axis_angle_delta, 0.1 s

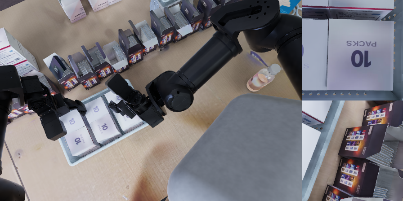R 446 50 132, 62 19 -76, 32 -95 3, 50. L 457 246 104, -17 1 -98, 5 100 0, 92. Camera 164 72 882, 25 -16 -95, -53 -85 0

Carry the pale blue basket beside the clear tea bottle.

right position: 0.2 -0.6 0.6; rotation: -0.17 -0.04 0.98 9.1; gripper: 3.2
left position: 0.0 0.3 0.4; rotation: 0.77 0.17 0.62 0.3; gripper: 9.2
